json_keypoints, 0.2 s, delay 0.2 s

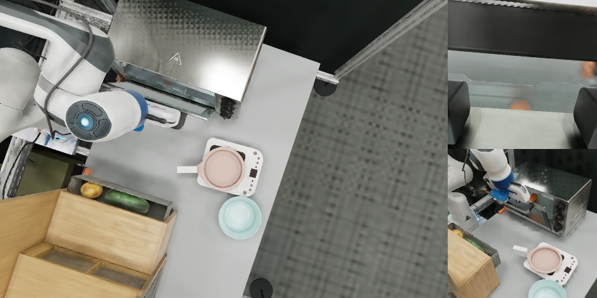R 331 102 190, 0 30 -95, -100 -1 0, 45. Camera 565 26 941, -1 4 -100, 95 31 0
{"arm": {"points": [331.1, 66.1, 304.6, 363.3, 102.1, 190.0, 298.5, 101.3, 189.9]}}

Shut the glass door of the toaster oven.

{"arm": {"points": [335.4, 114.4, 319.1, 367.3, 143.9, 202.7, 302.8, 144.3, 203.0]}}
